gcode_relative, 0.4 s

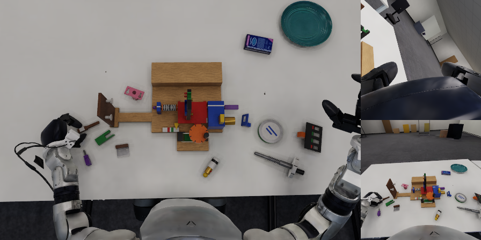R 316 -276 365, 58 82 -3, 45 -29 84, 62, tips -22 44 120, -24 120 120, -53 46 56. L 290 346 8, 23 -45 -86, 89 46 0, 23, tips 7 68 123, 12 106 121, 51 52 62. Camera 147 23 832, 22 1 -98, 3 -100 0

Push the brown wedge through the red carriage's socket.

T1 G91 G1 X0.0 Y0.0 Z0.0 A0.0 B0.0 C0.0 S68.2
T2 G91 G1 X0.4 Y2.3 Z3.4 A0.3 B-0.4 C0.2 S24.5
